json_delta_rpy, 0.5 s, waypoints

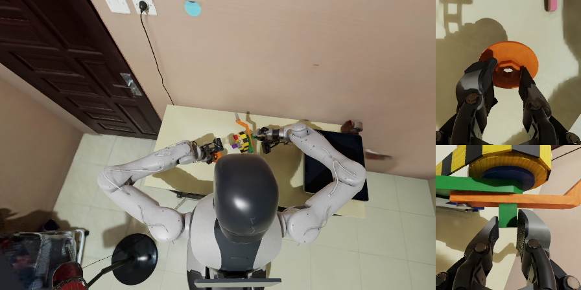R 472 -149 157, 16 87 -47, 62 28 73, 20. L 354 84 135, 17 -52 -83, -95 -30 -1, 25. Camera 26 56 1227, 34 1 -94, -1 -100 -1

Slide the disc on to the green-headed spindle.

{"right": {"grip": 0.00}, "left": {"position": {"x": 43.6, "y": -26.1, "z": 19.8}, "rotation": {"roll": -20.5, "pitch": -6.3, "yaw": 3.8}, "grip": 0.00}}
